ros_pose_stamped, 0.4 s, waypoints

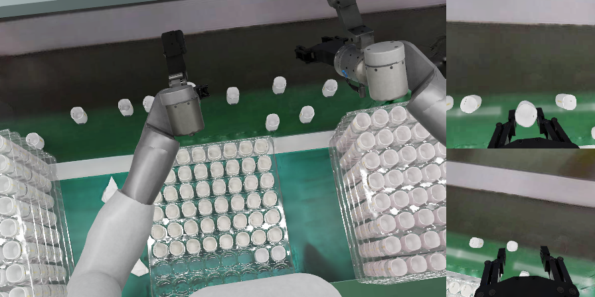R 565 -194 233, 59 21 -78, 25 -97 -7, 50. L 550 60 107, 49 -6 -87, 7 -99 11, 30. Camera 127 38 1160, 26 -3 -96, -12 -99 0
right_pose: {position: {x: 0.5649, y: -0.1945, z: 0.2329}, orientation: {x: -0.938, y: -0.107, z: -0.320, w: 0.074}}
right_gripper: {position: 0.0496}
left_pose: {position: {x: 0.5498, y: 0.0596, z: 0.1073}, orientation: {x: 0.965, y: 0.047, z: 0.253, w: 0.043}}
left_gripper: {position: 0.0295}

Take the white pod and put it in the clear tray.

right_pose: {position: {x: 0.5495, y: -0.1771, z: 0.2552}, orientation: {x: -0.899, y: -0.137, z: -0.381, w: 0.168}}
right_gripper: {position: 0.0468}
left_pose: {position: {x: 0.5562, y: 0.0318, z: 0.1548}, orientation: {x: 0.952, y: 0.041, z: 0.236, w: 0.189}}
left_gripper: {position: 0.0192}
